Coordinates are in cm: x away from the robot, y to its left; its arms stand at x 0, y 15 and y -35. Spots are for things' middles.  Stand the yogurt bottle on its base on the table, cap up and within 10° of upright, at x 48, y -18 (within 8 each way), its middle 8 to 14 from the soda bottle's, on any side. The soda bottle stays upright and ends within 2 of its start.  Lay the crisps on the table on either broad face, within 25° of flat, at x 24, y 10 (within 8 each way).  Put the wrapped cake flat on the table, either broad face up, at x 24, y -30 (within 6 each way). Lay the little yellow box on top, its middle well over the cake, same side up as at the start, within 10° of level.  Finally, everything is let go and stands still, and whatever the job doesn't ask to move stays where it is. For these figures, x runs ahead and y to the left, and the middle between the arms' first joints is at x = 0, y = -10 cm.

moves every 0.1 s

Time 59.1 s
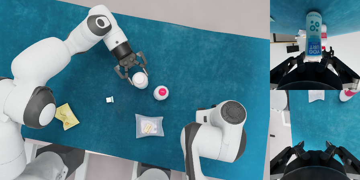C585 R580760236513598485502515599084e532637152 L505763284552518417585495552061e417682258

L500511499496501505490
L500510499496501505490
L500509500496501504490
L500508500497501504490
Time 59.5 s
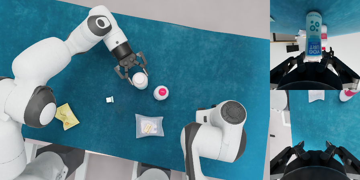C585 R580760236513598485502515599084e532637152 L505764284552517417585496553061e417683258

L500507500497501504490
L500507499497501504490
L500507499497501504490
L500507499497501504490
L500507499497501504490
L500507499497501504490
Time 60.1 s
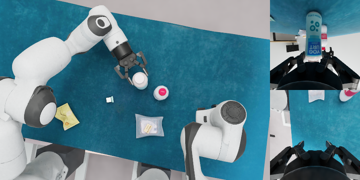C585 R580760236513598485502515599084e532637152 L505764284552517417585497553061e417683259

L500507499498501503490
L499506499499501502490
L499506499
L499506499
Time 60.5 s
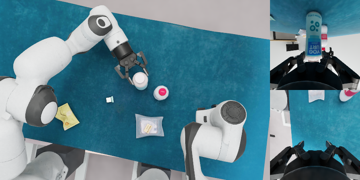C585 R580760236513598485502515599084e532637152 L506764284552516416585499553061e417684259

L499505499
L499505499
L498505499
L498505499
L498505499
L498505499
L498505499
L498505499501501502524
L498505499501501501524
L498505499501501501524
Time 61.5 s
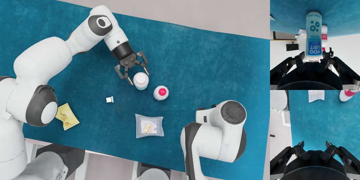C585 R580760236513598485502515599084e532637152 L506764284552516416585500553074e417684259

L498505499501501501517
L498505499501501501505
L498504500
L498503500
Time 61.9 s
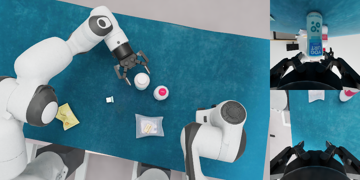C585 R580760236513598485502515599084e532637152 L506765283552516416585500552085e417685259

L498503501
L498503501
L498503500
L498503500
L498502500
L492500510
L485498521
L477496534
L471494545
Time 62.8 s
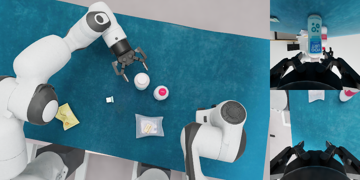C585 R580760236513598485502515599084e532637152 L502763288551517415586500552085e417687260

L470494548
L471495548
L477498540
L483500532
